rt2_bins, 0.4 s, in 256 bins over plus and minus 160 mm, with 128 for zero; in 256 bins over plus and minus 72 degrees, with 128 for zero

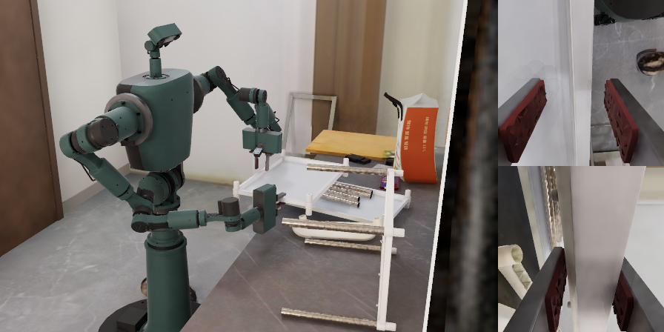R 428 76 142, 28 96 -1, 0 1 100, 21. L 279 294 169, 0 0 -100, -99 12 0, 36. Camera 942 -1676 929, -32 88 -34, 94 34 0

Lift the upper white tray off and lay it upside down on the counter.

0 127 127 126 128 128 128 255 130 129 168 129 128 130 149
